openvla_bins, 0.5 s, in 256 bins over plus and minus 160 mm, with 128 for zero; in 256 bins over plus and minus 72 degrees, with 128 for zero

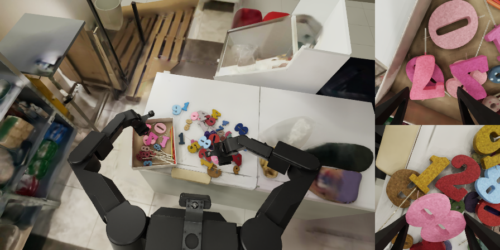R 163 171 1114, -24 43 87, -22 -90 39, 73. L -256 23 1213, 16 36 92, 57 73 -38, 67. Camera 1140, 1 -47 -89

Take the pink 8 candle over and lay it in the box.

98 82 116 141 74 147 169 201 126 88 105 167 94 234
